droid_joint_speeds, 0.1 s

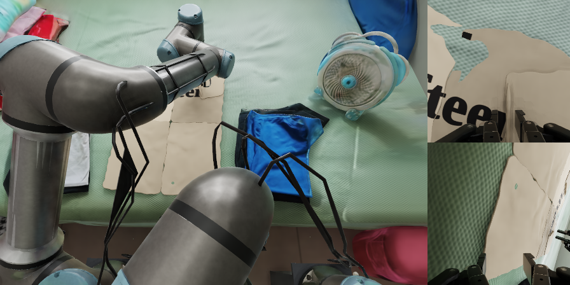R joints 147 -43 143 -227 -134 115, 280 51 37, 82 -1 -57, 54 31 78, 51. L joints 64 -42 73 -121 -90 139, 738 90 42, 0 0 -100, 28 -96 1, 25. Camera 79 0 814, 45 2 -89, 2 -100 -1

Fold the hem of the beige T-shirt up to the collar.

[0.00, 0.00, 0.00, 0.00, 0.00, 0.00, 0.41, 0.00, 0.00, 0.00, 0.00, 0.00, 0.00, 0.72]
